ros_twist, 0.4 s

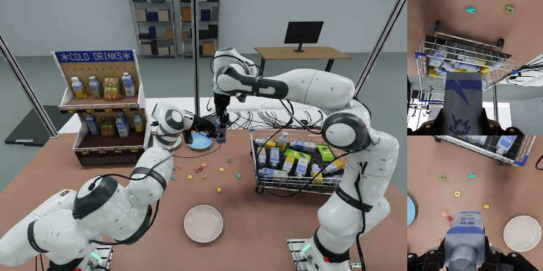R 455 -109 436, 0 -1 -100, -98 -20 0, 49. L 454 -105 384, 16 -84 -52, 98 20 -1, 49. Camera -361 8 996, 79 -3 -61, -4 -100 0

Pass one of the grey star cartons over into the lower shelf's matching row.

right_twist: {linear: {x: 0.001, y: -0.006, z: 0.005}, angular: {x: 0.00, y: 0.01, z: 0.00}}
right_gripper: {position: 0.080}
left_twist: {linear: {x: -0.003, y: 0.008, z: -0.002}, angular: {x: -0.01, y: 0.00, z: 0.00}}
left_gripper: {position: 0.009}
